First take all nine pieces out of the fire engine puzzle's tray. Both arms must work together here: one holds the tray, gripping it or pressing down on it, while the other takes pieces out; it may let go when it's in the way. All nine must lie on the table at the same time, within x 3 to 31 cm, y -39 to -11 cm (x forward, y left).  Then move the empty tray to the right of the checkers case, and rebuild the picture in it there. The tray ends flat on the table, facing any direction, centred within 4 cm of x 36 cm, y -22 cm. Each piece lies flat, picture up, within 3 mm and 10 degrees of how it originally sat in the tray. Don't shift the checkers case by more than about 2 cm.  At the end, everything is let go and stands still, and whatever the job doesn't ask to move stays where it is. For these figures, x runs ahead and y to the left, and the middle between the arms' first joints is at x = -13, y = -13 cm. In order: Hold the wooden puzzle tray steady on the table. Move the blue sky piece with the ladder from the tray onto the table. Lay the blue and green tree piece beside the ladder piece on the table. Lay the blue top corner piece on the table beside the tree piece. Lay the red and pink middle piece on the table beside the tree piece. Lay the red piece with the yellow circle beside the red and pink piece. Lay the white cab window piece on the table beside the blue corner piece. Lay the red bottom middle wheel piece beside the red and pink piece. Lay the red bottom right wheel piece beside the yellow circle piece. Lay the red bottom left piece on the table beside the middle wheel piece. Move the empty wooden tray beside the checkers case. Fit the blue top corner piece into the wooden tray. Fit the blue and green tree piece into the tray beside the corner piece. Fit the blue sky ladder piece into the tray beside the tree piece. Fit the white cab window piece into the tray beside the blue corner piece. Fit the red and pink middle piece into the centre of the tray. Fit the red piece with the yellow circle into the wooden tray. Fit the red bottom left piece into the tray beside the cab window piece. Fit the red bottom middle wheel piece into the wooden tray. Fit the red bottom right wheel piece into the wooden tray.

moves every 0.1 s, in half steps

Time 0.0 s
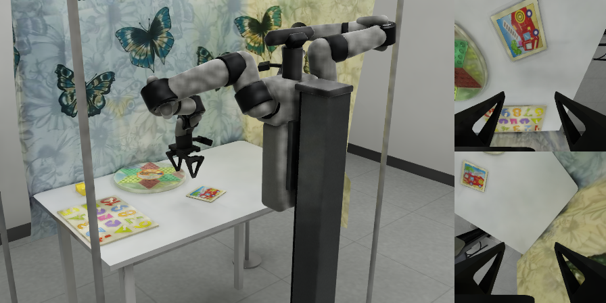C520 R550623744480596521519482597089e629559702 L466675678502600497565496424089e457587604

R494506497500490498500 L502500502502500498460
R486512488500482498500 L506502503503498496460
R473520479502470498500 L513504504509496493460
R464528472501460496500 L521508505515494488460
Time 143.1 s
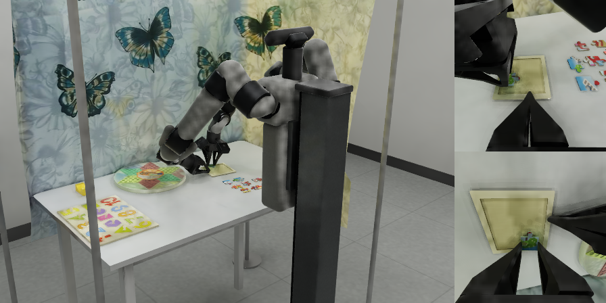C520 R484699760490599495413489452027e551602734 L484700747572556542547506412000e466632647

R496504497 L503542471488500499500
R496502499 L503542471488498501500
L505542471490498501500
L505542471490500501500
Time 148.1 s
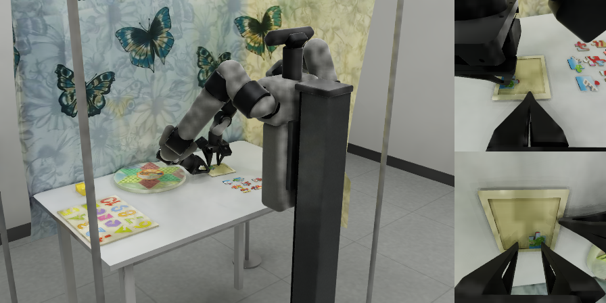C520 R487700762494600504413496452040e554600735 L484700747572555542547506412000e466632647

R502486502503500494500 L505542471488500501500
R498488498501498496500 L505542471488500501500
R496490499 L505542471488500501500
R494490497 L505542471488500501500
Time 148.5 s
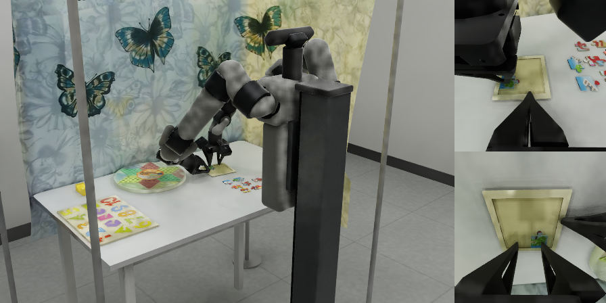C520 R487700762496600506412499452040e554599735 L484700747572555542547506412000e466632647

R494490497 L505542471488500501500
R494490497 L505542471488500501500
R496490497 L505542471488500501500
R496492499 L505542471488500501500
R498496498 L505542471488500501500
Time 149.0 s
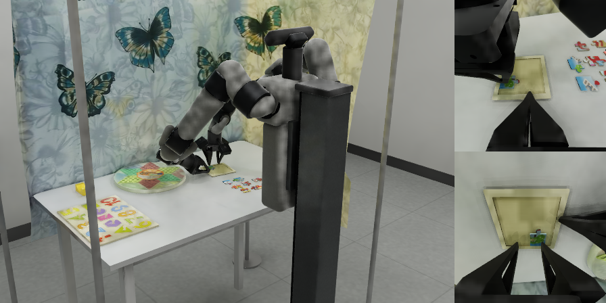C520 R487699762496600506413499451040e554599735 L484700747572555542547506412000e466632647

L505542471488500501500
L505542471488500501500
L505542471488500501500
L505542471488500501500
R495504495500500500460 L505542471488500501500
R491506491500500500460 L505542471488500501500
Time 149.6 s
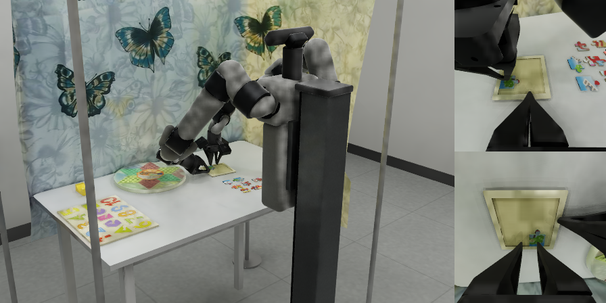C520 R487699761496600506413499450015e553599734 L484700747572555542547506412000e466632647

R488510487500502500475 L505542471488500501500
R489510489500502500495 L505542471488500501500
R500512498494500513500 L505542471488500501500
R511514505487498524500 L505542471488500501500
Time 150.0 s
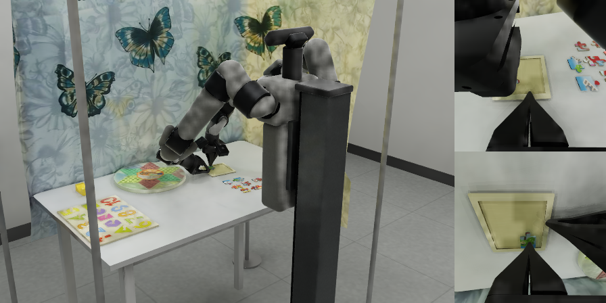C520 R484699759490599502414492450000e553600734 L484700747572555542547506412000e466632647

R520518512492500515500 L505542471488500501500
R518520512 L505542471488500501500
R491512495 L505542471488500501500
R478506487 L505542471488500501500
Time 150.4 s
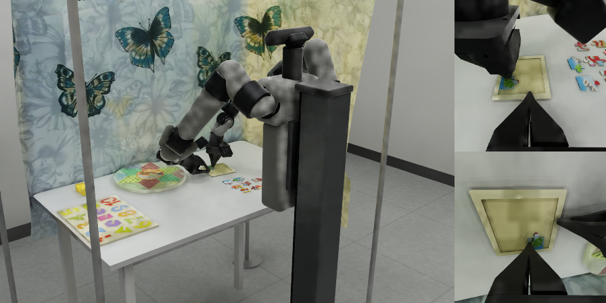C520 R486701761486599501413488451000e555601735 L484700747572555542547506412000e466632647

R472506481 L505542471488500501500
R469508476 L505542471488500501500
R480496484 L505542471488500501500
R491486493 L505542471488500501500
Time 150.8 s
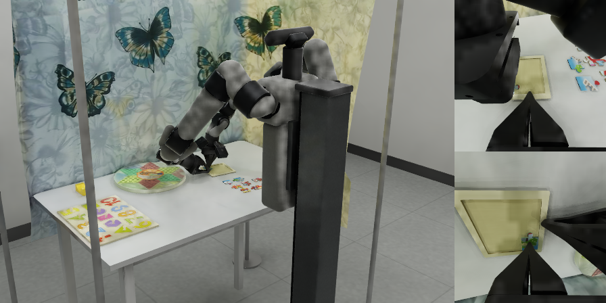C520 R481701758486599500414488450000e553602734 L484700747572555542547506412000e466632647

R502486504 L505542471488500501500
R511490509 L505542471488500501500
R520494518 L505542471488500501500
R524498515501502496540 L505542471488500501500
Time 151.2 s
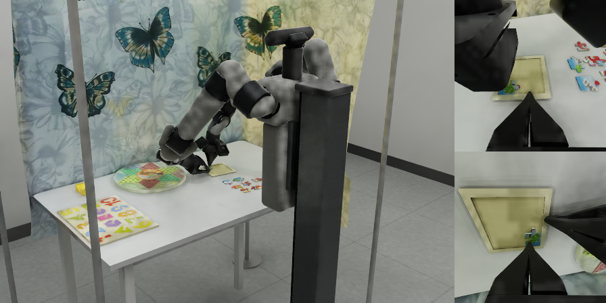C520 R482699760487599501414489451000e554601735 L484700747572555542547506412000e466632647

R517498508503500494540 L505542471488500501500
R513498504505500491532 L505542471488500501500
R513498504507500489512 L505542471488500501500
R511498505507500489500 L505542471488500501500
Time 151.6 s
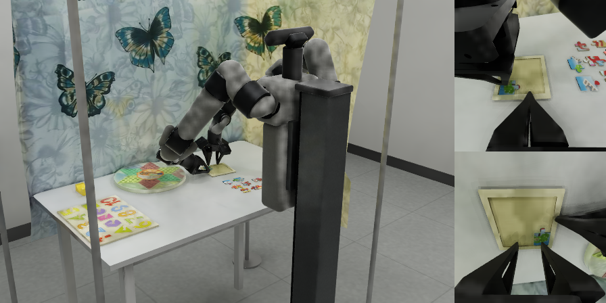C520 R486699762494600504413497451040e554599735 L484700747572555542547506412000e466632647

R506498503505498491500 L505542471488500501500
L505542471488500501500
L505542471488500501500
R504502503 L505542471488500501500
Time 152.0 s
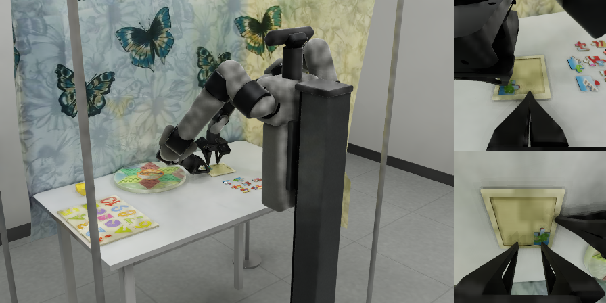C520 R486698761496600506413499450040e553599734 L484700747572555542547506412000e466632647

R504502501 L505542471488500501500
L505542471488500501500
L505542471488500501500
L505542471488500501500
L505542471488500501500
R514496484 L505542471488500501500
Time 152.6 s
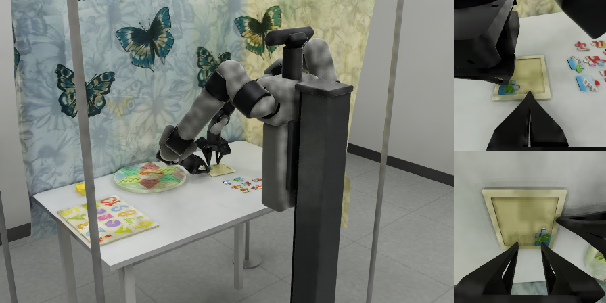C520 R487698761497600506413500450040e554598735 L484700747572555542547506412000e466632647

R526494469498500500500 L505542471488500501500
R539494457 L505542471488500501500
R547496460498504498500 L505542471488500501500
R551498455 L505542471488500501500
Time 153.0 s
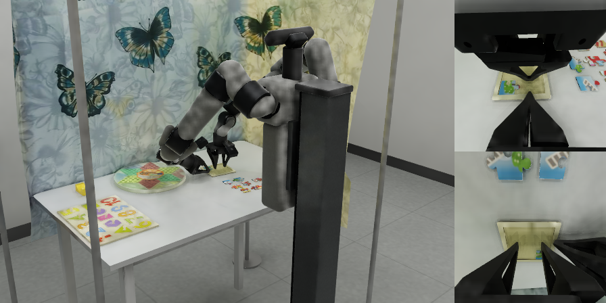C520 R494698751498600504414500450040e562594737 L484700747572555542547506412000e466632647

R547498454498502498500 L505542471488500501500
R546496450 L505542471488500501500
R544498452498502500500 L505542471488500501500
R527498475 L505542471488500501500
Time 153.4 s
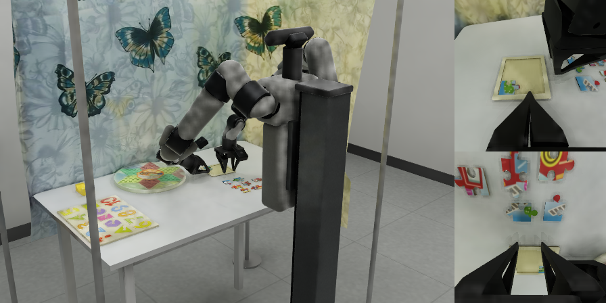C520 R503698740499600502414500449040e569590738 L484700747572555542547506412000e466632647

R522498481498504500500 L505542471488500501500
R521498477 L505542471488500501500
R526502469 L505542471488500501500
R519502475496500500500 L505542471488500501500
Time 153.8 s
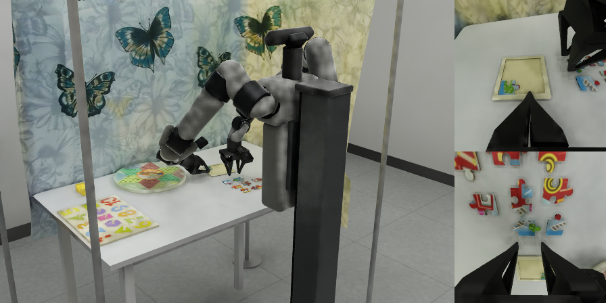C520 R508699736500600501413500450040e573588738 L484700747572555542547506412000e466632647

R512498484 L505542471488500501500
R511498489 L505542471488500501500
R507500489 L505542471488500501500
R503500492 L505542471488500501500
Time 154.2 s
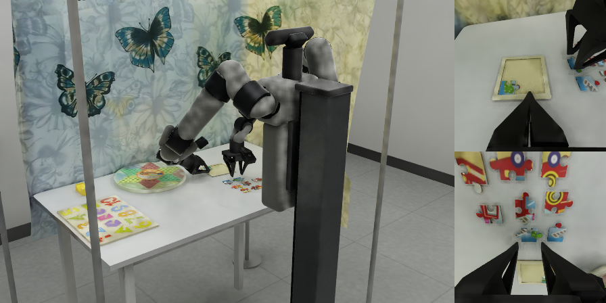C520 R510699733500600501414500450040e574587738 L484700747572555542547506412000e466632647

R503502494 L505542471488500501500
R507504491 L505542471488500501500
R507506491 L505542471488500501500
R505506489 L505542471488500501500
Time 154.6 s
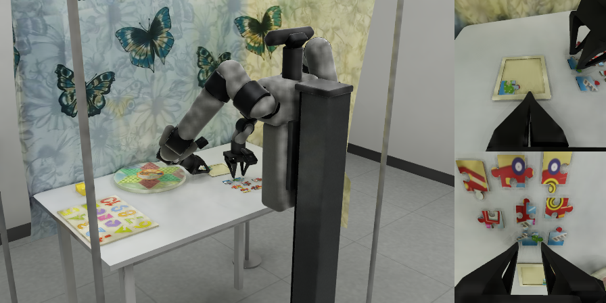C520 R512700732500600500413500450040e575587738 L484700747572555542547506412000e466632647

R503504492 L505542471488500501500
R501502496 L505542471488500501500
R500500498 L505542471488500501500
L505542471488500501500
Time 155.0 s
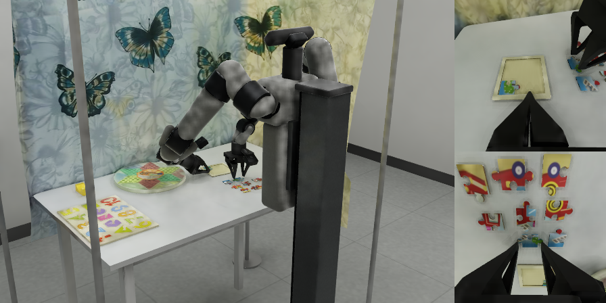C520 R512700731500600500413500450040e575587738 L484700747572555542547506412000e466632647

L505542471488500501500
L505542471488500501500
L505542471488500501500
L505542471488500501500
L505542471488500501500
R500510500500502496500 L505542471488500501500
R502518502 L505542471488500501500
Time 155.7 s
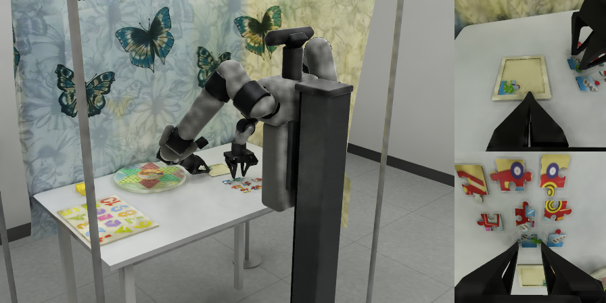C520 R512700731499600500413499451040e575588738 L484700747572555542547506412000e466632647

R500518500 L505542471488500501500
R496514499 L505542471488498501500
R496508500 L505542471488498501500
R496504502 L505542471488500499500
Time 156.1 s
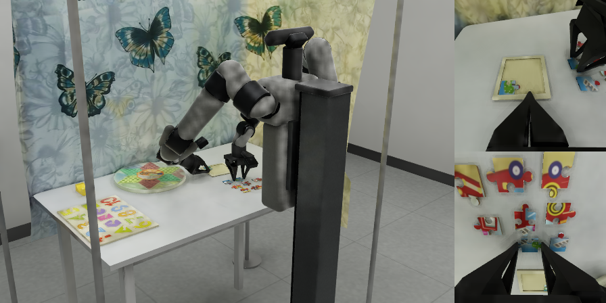C520 R512702731500600499413500451040e574589738 L484700747572556542547506412000e466632647

R496502502502500498481 L505542471488500499500
R498502502502500498481 L505542471488500499500
R496502500502500500490 L505542471490500501500
R498502502502502498495 L505542471490500501500
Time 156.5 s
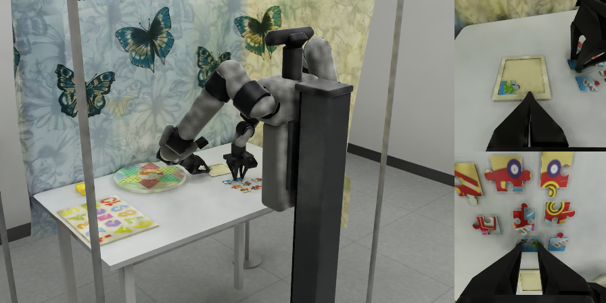C520 R512702731500600500413500451027e574589738 L484700747572556542547506412000e466632647

R500502502502500498495 L505542471488498501500
R500502502500500500495 L505542471488498499500
R500488502500502500505 L505542471488500499500
R500474502 L505542471488498499500
R500478502 L505542471488498499500
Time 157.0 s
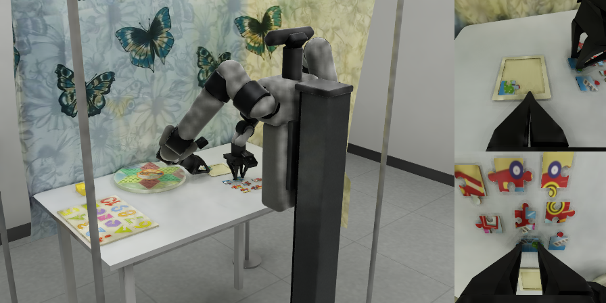C520 R512701731501600501413501451027e574589738 L484700747572556542547506412000e466632647

R498486502 L505542471488498499500
R500494498 L505542471488498501500
R500496496 L505542471490498501500
R501496496 L505542471488500499500
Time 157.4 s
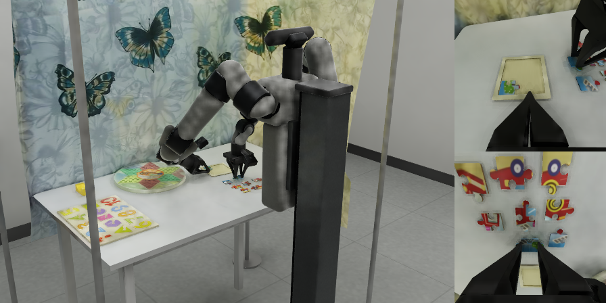C520 R512700731501600501413501451027e575588738 L484700747572556542547506412000e466632647

R501496496 L505542471488500499500
R500496498 L505542471488498499500
L505542471488498501500
L505542471488498501500
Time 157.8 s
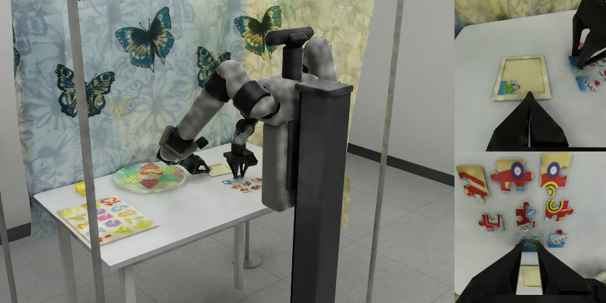C520 R512700731501600501412501452027e575588738 L484700747572556542547506412000e466632647

L505542471488500499500
L503542471488500499500
R488494516 L505542471488498499500
R476492533 L505542471490498501500
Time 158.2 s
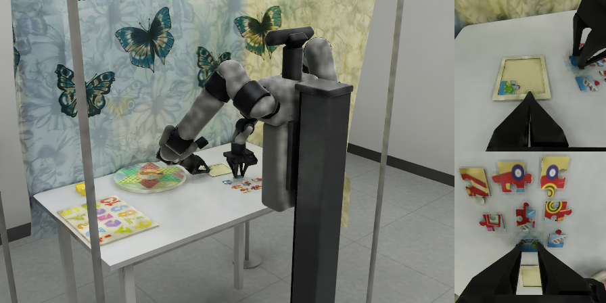C520 R512700731501600500413501451027e575587738 L484700747572556541547505412000e466632647

R459494557 L505542471490498501500
R453498556 L504542469488500499500
R452502550498498502500 L504542469488500499500
R473508524 L505542471488498499500
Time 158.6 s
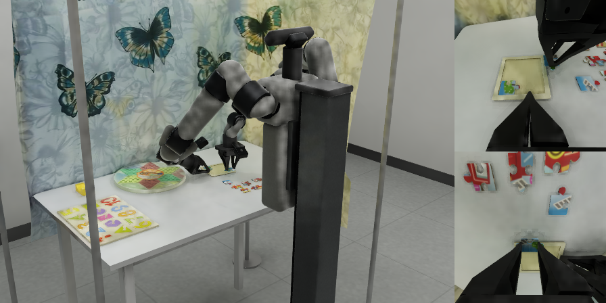C520 R503697745501600501412501452027e569590738 L484700747572556542547506412000e466632647

R471508528 L505542471488498499500
R460506539 L503542471488498499500
R450504554 L503542471488498499500
R466506532 L505542471488498499500
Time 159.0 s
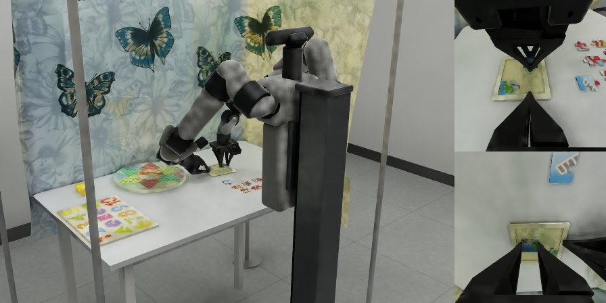C520 R498697753501600501412501453027e563593737 L484700747572556542547506412000e466632647

R470508520 L505542471488498499500
R476510515496496500500 L505542471488498499500
R474506519 L505542471488498499500
R480506515 L505542471488498499500
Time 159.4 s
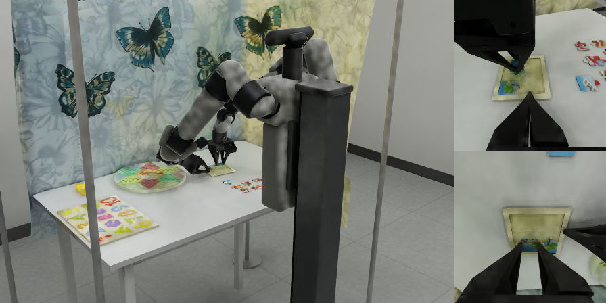C520 R493698759501600500412501452027e557597736 L484700747572556542547506412000e466632647

R483508508 L505542471488498499500
R484508504 L505542471488498499500
R486506504 L505542471488498499500
R490506501 L505542471488498499500
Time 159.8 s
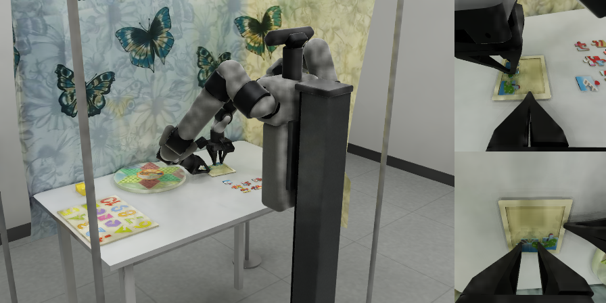C520 R491698761501600500412500452027e554599735 L484700747572556542547506412000e466632647

R492508501 L505542471488498499500
R492510501 L505542471488498499500
R490512501 L505542471488498501500
R490510499 L505542471488498499500
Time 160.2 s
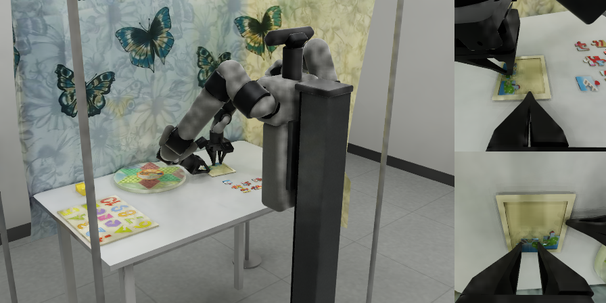C520 R490699762501600500412500452027e552600734 L484700747572556542547506412000e466632647

R493508495 L505542471488500499500
R495506495 L505542471488500499500
R498504496 L505542471488498499500
R498504496 L505542471488498501500
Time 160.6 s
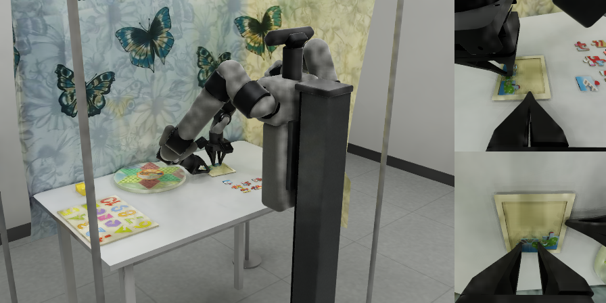C520 R490700762500600500413500452027e552601734 L484700747572556542547506412000e466632647

R496504497 L505542471488498501500
R498504496 L505542471488500499500
L503542471488500499500
L503542471488498499500
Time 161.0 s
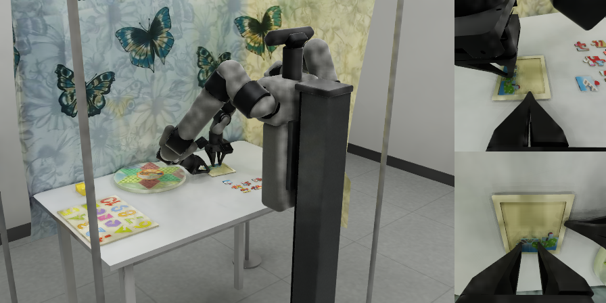C520 R490700762500600500413500451027e551601734 L484700747572556541547505412000e466632647

L505542471490498501500
L505542471488498501500
R498502500 L504542469488500499500
R496504499500498502500 L505542471488498499500
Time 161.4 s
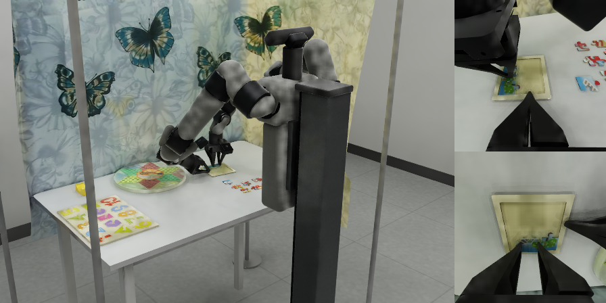C520 R489700762500600500413500451027e551601734 L484700747572556542547506412000e466632647

R496506499 L503542471488498499500
R498506500 L505542471488498499500
R498504500500500500514 L503542471488498499500
R498500500500500500508 L505542471488498499500
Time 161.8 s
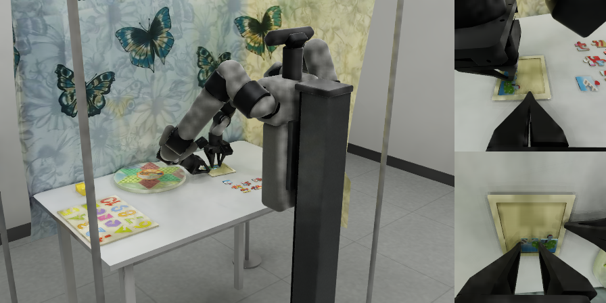C520 R489701762499600500413499450034e551602734 L484700747572556542547506412000e466632647

L505542471488498499500
R496498499 L505542471488498499500
R496498499 L503542471488498499500
L503542471488498499500
R498492500 L505542471488498499500
R498486498 L505542471488498499500
R502490502504500501465 L505542471488498499500
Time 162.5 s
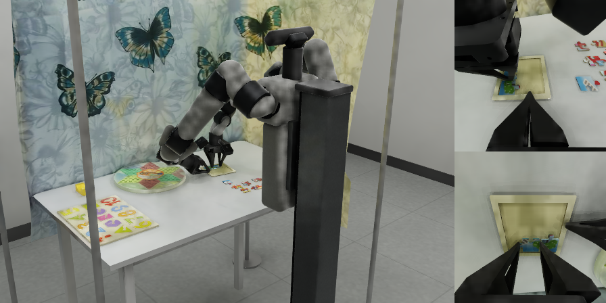C520 R489701761499600500413499450028e552601734 L484700747572556542547506412000e466632647

R500494500506500503465 L505542471488498499500
R507502505510500503480 L505542471488500499500
R513506510510502503500 L505542471488498499500
R513510510506502501500 L505542471488498501500
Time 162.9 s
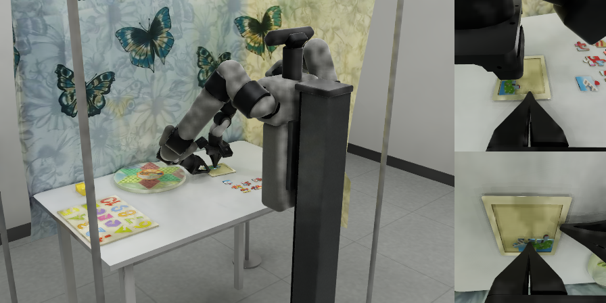C520 R488701760496600505414499450000e554600735 L484700747572556542547506412000e466632647

R511512511 L505542471488498501500
R505510505 L505542471488500499500
R500506504 L503542471488500499500
R498506500 L503542471488500499500
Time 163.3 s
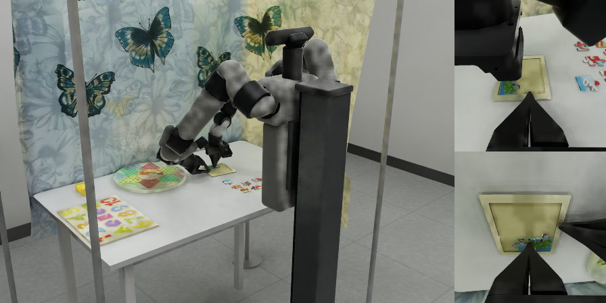C520 R487701761495600505413498450000e554600735 L484700747572555541547505412000e466632647

R494504497 L503542471490498501500
R494504501 L503542471490498501500
R497504504 L504542469488498501500
R499504508 L504542469488500501500
